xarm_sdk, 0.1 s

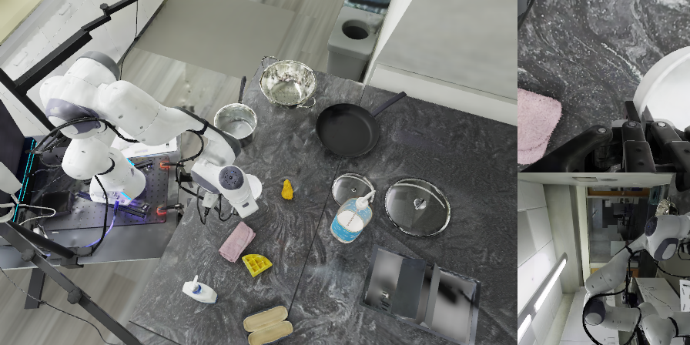R 466 -148 80, 3 18 -98, 36 92 18, 6. Camera 519 -640 1291, 1 45 -89, 100 -8 -2
arm.set_servo_cartesian([465.9, -148.2, 79.6, 169.5, -2.2, 159.1])
arm.set_gripper_position(54)

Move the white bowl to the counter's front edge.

arm.set_servo_cartesian([413.5, -107.8, 76.3, 170.4, -0.3, 157.6])
arm.set_gripper_position(0)
